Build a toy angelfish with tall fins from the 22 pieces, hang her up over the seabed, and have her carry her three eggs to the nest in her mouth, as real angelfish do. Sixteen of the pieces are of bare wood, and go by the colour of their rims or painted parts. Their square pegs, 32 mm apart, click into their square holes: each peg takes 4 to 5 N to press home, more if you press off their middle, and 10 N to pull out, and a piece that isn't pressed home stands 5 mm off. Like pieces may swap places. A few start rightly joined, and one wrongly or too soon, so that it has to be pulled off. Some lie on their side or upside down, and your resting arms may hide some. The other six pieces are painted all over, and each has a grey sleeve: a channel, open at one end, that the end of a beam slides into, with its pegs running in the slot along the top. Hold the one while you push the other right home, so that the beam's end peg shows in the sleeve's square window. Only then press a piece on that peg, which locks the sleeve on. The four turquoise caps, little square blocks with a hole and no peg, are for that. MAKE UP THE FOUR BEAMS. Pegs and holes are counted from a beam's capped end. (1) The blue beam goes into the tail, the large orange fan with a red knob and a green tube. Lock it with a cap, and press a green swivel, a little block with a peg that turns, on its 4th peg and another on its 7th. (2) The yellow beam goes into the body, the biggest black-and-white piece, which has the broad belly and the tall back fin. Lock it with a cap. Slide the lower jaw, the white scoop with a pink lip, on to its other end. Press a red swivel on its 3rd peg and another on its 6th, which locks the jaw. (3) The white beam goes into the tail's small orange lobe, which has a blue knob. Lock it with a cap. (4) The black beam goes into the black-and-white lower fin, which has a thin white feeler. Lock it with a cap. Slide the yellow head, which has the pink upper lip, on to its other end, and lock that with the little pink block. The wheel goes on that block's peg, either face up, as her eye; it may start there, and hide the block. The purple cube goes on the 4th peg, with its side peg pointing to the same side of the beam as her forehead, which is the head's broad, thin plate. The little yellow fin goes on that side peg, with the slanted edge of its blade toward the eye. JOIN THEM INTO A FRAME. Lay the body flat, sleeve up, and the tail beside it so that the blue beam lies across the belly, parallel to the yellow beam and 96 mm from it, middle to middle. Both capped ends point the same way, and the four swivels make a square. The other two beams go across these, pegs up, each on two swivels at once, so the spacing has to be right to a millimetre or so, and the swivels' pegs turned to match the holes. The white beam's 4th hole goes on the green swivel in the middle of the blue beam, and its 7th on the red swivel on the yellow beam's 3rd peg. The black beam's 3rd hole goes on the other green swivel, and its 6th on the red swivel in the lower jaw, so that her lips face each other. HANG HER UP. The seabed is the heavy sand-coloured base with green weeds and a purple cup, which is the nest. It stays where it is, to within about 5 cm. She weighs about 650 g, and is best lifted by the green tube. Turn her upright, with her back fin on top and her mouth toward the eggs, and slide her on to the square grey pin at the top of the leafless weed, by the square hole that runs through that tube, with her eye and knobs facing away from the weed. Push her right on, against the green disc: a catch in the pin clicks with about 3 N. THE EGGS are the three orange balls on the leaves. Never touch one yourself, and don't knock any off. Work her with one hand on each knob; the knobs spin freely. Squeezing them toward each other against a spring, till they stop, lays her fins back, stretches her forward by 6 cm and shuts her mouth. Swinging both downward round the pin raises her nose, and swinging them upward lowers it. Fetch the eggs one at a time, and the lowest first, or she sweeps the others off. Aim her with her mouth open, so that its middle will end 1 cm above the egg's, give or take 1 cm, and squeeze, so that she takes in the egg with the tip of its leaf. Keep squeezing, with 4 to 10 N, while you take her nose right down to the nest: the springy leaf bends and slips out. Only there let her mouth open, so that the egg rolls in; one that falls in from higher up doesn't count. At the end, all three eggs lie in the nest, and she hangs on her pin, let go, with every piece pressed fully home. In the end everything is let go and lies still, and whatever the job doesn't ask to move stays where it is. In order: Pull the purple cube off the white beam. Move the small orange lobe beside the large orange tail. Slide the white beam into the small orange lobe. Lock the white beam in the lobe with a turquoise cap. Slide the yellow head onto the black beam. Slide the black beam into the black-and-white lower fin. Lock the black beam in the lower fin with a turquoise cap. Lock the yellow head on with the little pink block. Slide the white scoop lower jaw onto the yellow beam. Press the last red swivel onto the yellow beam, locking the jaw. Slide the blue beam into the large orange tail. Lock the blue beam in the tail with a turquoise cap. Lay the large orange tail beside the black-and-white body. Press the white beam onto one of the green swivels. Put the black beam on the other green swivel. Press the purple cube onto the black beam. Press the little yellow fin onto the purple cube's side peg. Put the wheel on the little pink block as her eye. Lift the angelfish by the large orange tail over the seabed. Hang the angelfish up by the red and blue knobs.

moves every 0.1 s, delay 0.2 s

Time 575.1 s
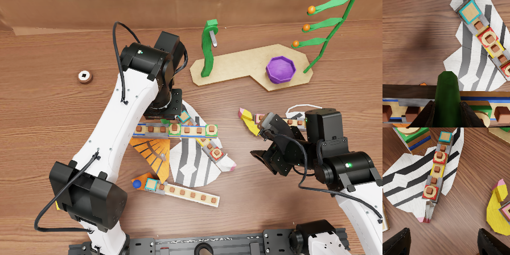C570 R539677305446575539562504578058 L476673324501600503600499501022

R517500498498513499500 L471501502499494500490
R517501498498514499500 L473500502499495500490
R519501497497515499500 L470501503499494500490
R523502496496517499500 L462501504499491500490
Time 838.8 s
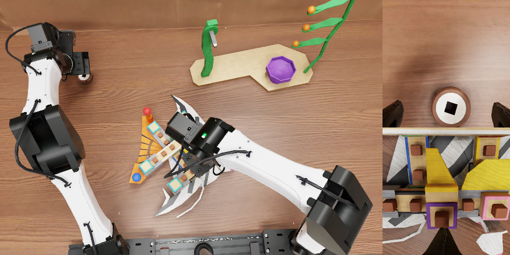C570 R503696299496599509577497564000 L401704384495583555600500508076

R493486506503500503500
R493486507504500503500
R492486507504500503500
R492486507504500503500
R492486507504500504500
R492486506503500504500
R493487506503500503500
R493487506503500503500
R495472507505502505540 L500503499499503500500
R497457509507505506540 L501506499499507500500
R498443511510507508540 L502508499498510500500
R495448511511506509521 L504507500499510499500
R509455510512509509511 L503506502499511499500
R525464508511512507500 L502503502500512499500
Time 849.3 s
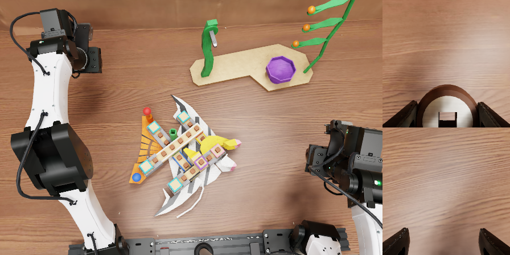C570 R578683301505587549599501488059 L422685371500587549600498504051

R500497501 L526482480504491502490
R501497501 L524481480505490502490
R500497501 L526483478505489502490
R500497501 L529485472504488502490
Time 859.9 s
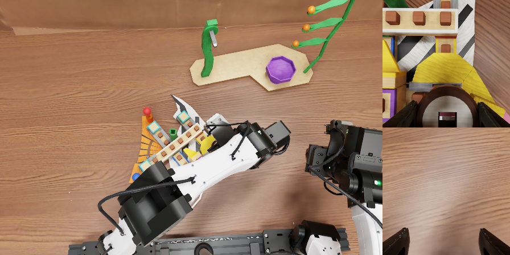C570 R578683301505587549599501488060 L515698312470588537576499565051

R500497501 L495503501
R500497501 L494502501
R501497501 L494502502
R501497501 L494502502
R500497501 L495502502
R500497501 L495502502
R501497501 L495502502
R501497501 L495502502
R500497501 L495502502
R500497501 L495501502
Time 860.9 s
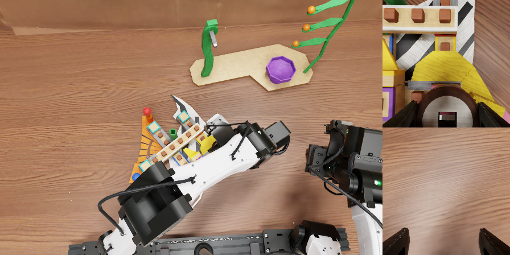C570 R578683301505587549599501488060 L515698312470588536576499565051

R501497501 L496500502
R500497501 L498499501
R500497501 L499498501
R501497501 L499498501
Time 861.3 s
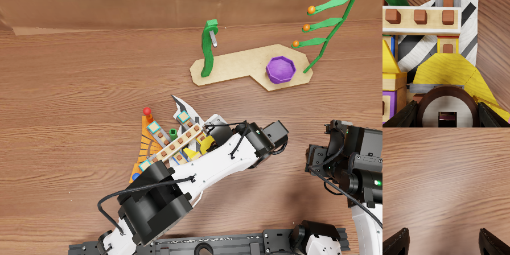C570 R578683301505587549599501488060 L514699312469588536576500566051

R501497501 L499498501
R500497501 L499498501
R500497501 L500498501
R501497501 L499498501
R501497501 L500498501
R500497501 L499497501
R500497501 L500497502
R500497501 L500498503
R501497501 L500498503
R500497501 L501498504502500500490
R500497501 L501498504
R501497501 L501498503
R501497501 L500498503
R500497501 L500498503
R500497501 L500498503
R501497501 L500498503
R501497501 L500498503
R500497501 L500498503
R500497501 L500498502
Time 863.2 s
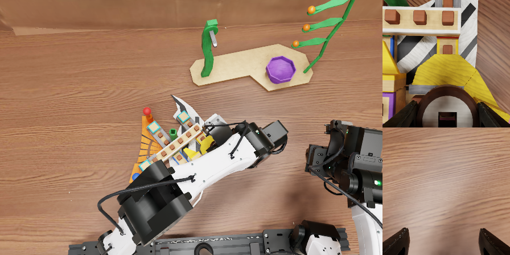C570 R578683301505587549599501488060 L514699312470588536575499566051

R500497501 L500498502
R501497501 L500498502
R501497501 L501498502
R500497501 L501498502
R500497501 L500498502
R501497501 L500498503
R500497501 L500498503
R500497501 L499498503
R501497501 L500498502
R501497501 L500498502
R500497501 L500498501
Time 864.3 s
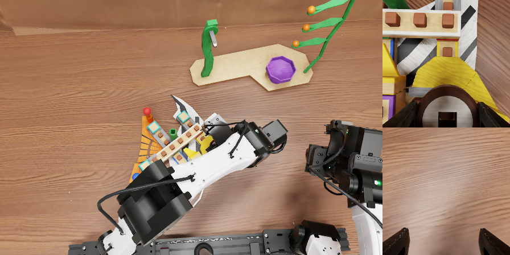C570 R578683301505587549599501488060 L513699313469588536575499566051

R500497501 L500498501
R500497501 L500498501
R501497501 L500498501
R500497501 L500498501
R500497501 L500498501
R501497501 L500498501
R501497501
R500497501
R500497501
R501497501
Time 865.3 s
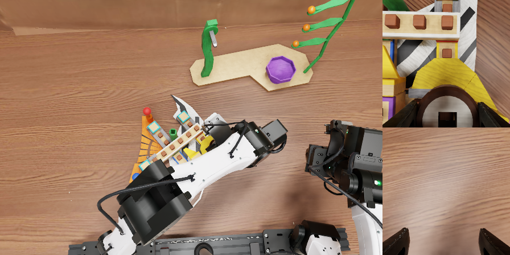C570 R578683301505587549599501488060 L513699313469588537576499566051

R501497501 L501499500
R500497501 L502500499
R500497501 L502500498499500499490
R501497501 L502500497
R500497501 L503500497
R500497501 L502500497
R500497501 L502500498
R501497501 L502500498
R501497501 L502500497
R500497501 L503500497
R501498501 L502500497
R501498501 L502500498
R500498501 L502500498
R500498500 L502500497
R500498500 L502500497
R500498500 L502500498
L502500497
L502500497
L502500498
L503501497
L503501496498500498490
L503501496
L503501496
L503501496
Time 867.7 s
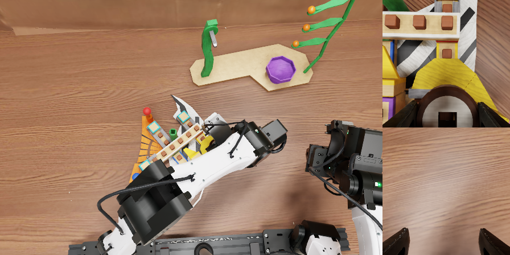C570 R578682301505587550599501488060 L513699313469588537576499566051

L503501496
L502501497
L502500498
L501500498
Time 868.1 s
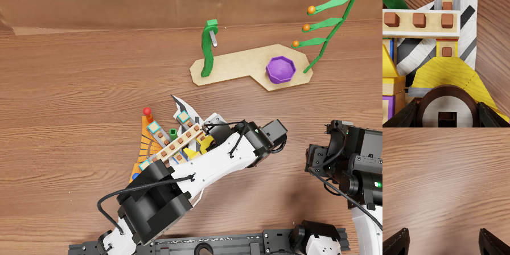C570 R578682301505587550599501488060 L513700312470588536576499566051

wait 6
L500502499500499501490
L499504499
L498507500499500502490
L497509500499500503490
L497509500499500503490
L497509500499499503490
L497509500499499503490
L497509500499500503490
L497509500499500503490
L497509500499500503490
L497509500499499503490
L497509500499499503490
L497509500499500503490
L497509500499500503490
L497509500499500503490
L497509500499499503490
L497509500499499503490
L496511499499500504490
L494514498498500505490
L493515498498500506490
L495514498498500505490
L495512498498500505490
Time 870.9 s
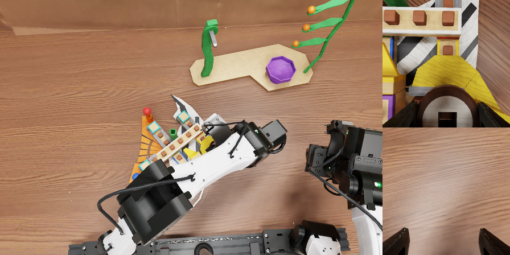C570 R578682301505587550599501488060 L513700312470588535575500566051

L495511498499499504490
L496511499499499504490
L495511499499500504490
L496510499499500504490
L495510499499500504490
L496510499499500504490
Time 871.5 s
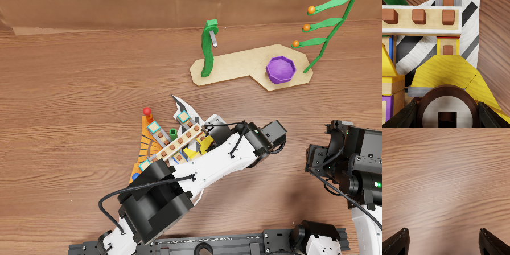C570 R578682301505587550599501488060 L513701312470588535575500566051

L495510499499500504490
L495509498499500505490
L495510498498500505490
L496510499499499504490
L496510499499500504490
L496509499499500504490
L496509499499500504490
L497507499501500504490
L498505500504500503490
L497505500504500503490
L495504500503499504490
L495517494497499503490
L495530487493499502490
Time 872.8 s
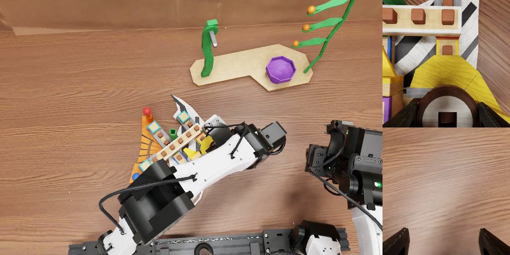C570 R578682301505587550599501488060 L513702312469588537576499565051

L494530487492499503490
L494537481488499504490
L494547475483499504490
L494547475484499504490
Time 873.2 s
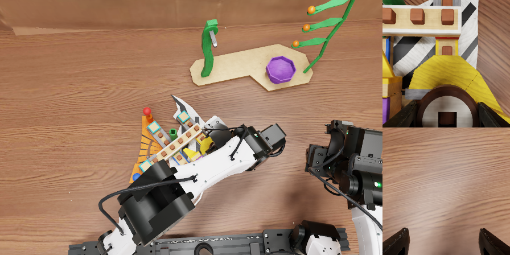C570 R578682301505587550599501488060 L513702312469587538576498565051

L496545476484499504490
L495545476484499504490
L495544477484499503490
L496533482488499503490
L497522488492499502490
L498511494496499502490
L497502498500499502490
L498503498
L499504498
L499504498
L499504498
L499504499
L498504499
L498504499
L498504499
L498504499
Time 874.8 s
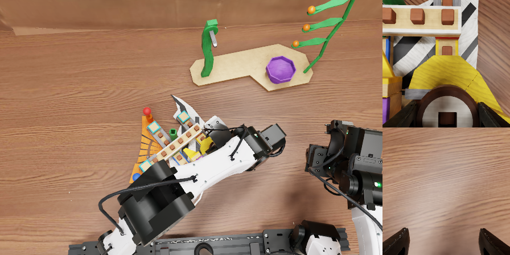C570 R578682301505587550599501488060 L513702312469587538576498565051

L499504499
L499504499
L499503499
L498503499
L499503499499499501520
L499504499499499501520
L499503499499499501517
L498503500
L498503500
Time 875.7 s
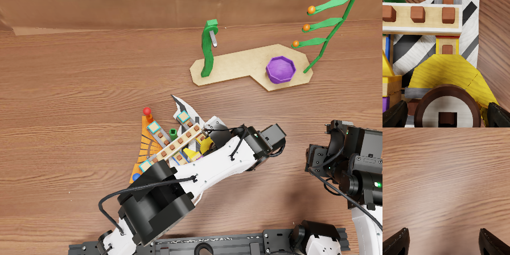C570 R578682301505587550599501488060 L513702312470587538575497566069

L498503500
L499503500
L499503500
L499502500
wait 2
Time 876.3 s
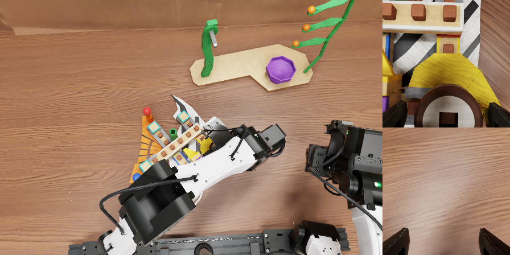C570 R578682301505587550599501488060 L513703312469587537575498566070

hold
hold
L501488502501501500500
L502475502502501499500
L506463505503502496500
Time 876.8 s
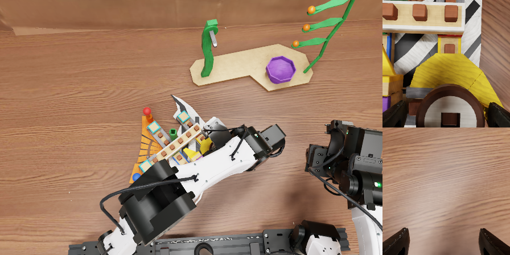C570 R578682301505587550599501488060 L512703311468587536575500566070

L510455507505502494500
L502449506505504494491
L494444504505506494491
L488440502505507494495
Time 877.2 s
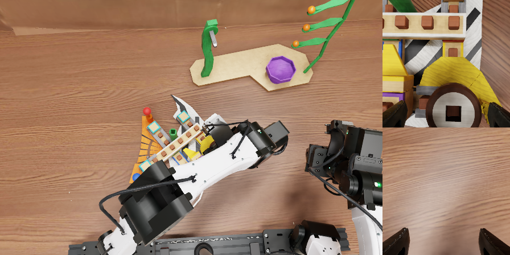C570 R578682301505587550599501488060 L512696311466587536575502566066

L493450504506506493500
R492496503502498500487 L483462503505506494500
R484492505504496499486 L470472500504506497500
R479488506506495499493 L459476496503507498500
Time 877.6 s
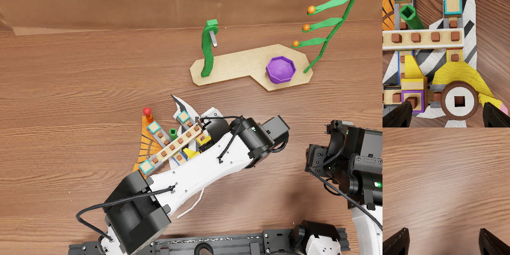C570 R576682301504586550600501491050 L507684310471587539580500560061

R486489505505498499500 L469479499504506498500
R481491508503499499500 L476484499504506498500
R472492511502497499500 L478490499503506498500
R466491514502497500500 L474493498503505499500
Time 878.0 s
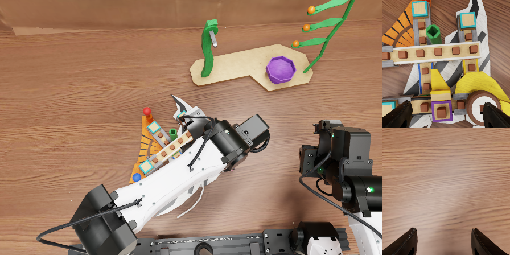C570 R570681302501585553600500498047 L498680308473587541582499557061

R466491515500498500500 L474491499503505498500
R466493515498498500500 L475491498503505498500
R465493515497498500500 L475491498503506498500
R464494515496497500500 L475492497503506498500
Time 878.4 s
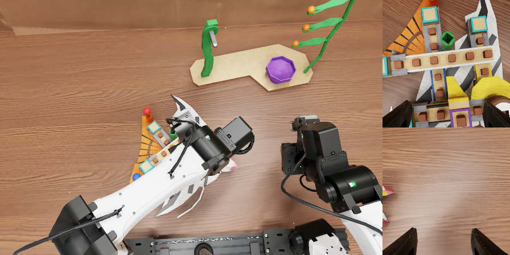C570 R556680304496586551600499509047 L490681307473587541584501554061

R462493515496497500500 L475493497503506498500
R463494514496496499500 L476494497502506498500
R462496512495496499500 L477495496502506498500
R462496512495495499500 L477495496502506498500
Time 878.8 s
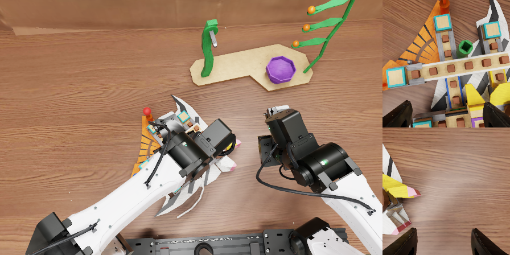C570 R542680308493589546598499518047 L482681305474587543586501550061

R462496513495495499500 L477496496502506498500
R461496512494494499500 L477496496502506498500
R459497512494493499500 L477496496502506499500
R458498511494493499500 L478497496502506499500
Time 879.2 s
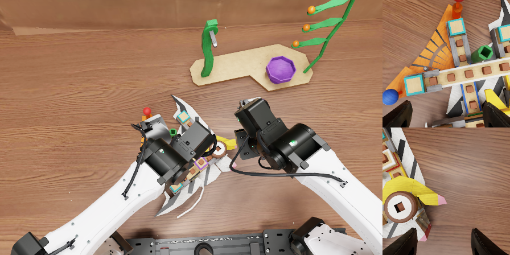C570 R529679312491591540596498526047 L474681303476587543588501547061

R457499510493492499500 L478497496502506498500
R457499510493492499500 L478498496502507498500
R457499510493492500500 L479497496502507498500
R457500509493491499500 L473497494502508499500
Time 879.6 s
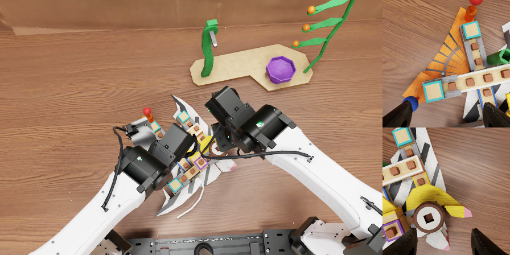C570 R516678315490594533594497535047 L465681302477587544590502544061

R458501508493491499500 L466497493502509499500
R458501509493490499500 L462497492502511499500
R469502506495492500500 L475496495502511499500
R468503506495492500500 L476498495502513499500
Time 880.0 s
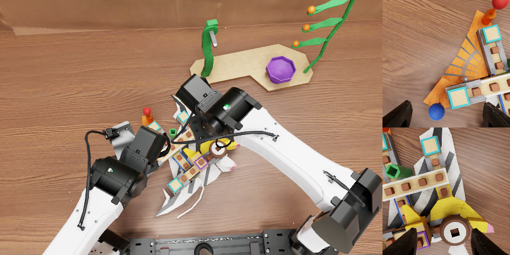C570 R501678319490596526590498544047 L452681298478587545591501542061

R465504506494491499500 L472499495502513499500
R457506509493490498500 L465498492502513499500
R469509505494492498500 L481497496503514500500
R473519504494492499500 L484498497503516500500
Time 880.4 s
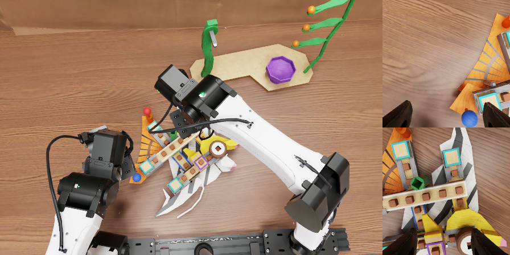C570 R490678321490597521586498551047 L439681296480587545592501539061

R475525504494490499500 L480498497503515499500
R476527503493490498500 L479497497503513499500
R485533499490490495500 L493496501504513500500
R492531497490492494500 L504496504505512500500
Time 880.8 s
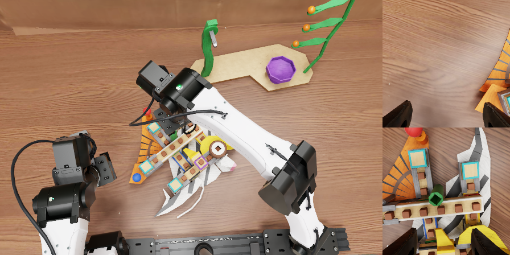C570 R483684323490598516581499558047 L430682293483588545594501533061

R496528497490493494500 L506496504505508500500
R497522498492494495500 L504496503505505499500
R497519499493496496500 L503496503505503499500
R498517499494497497500 L502496503505503499500
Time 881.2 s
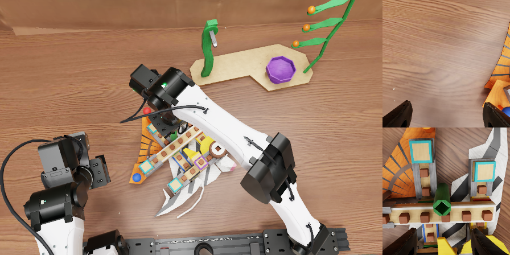C570 R482691322496600508578498563047 L431682293486588546596501527061

R498517499494498497500 L502496503505502500500
R499514499495499497500 L502496503505502500500
R499514499496500498500 L502496503505502500500
R500514499496500498500 L502496503505502500500
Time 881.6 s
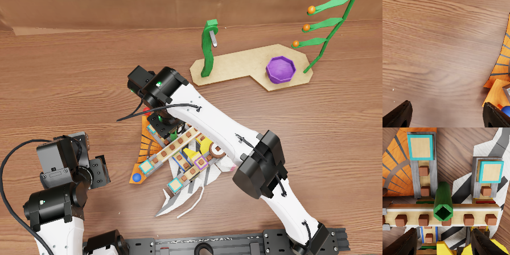C570 R481694322499600504576498564047 L431682293487588546597501526061

R501515498496500498500 L502496503505502500500
R501517498496500498500 L502496503505501500500
R501515498496500498500 L502496503505501500500
R501515498496500498500 L502497502503501500500
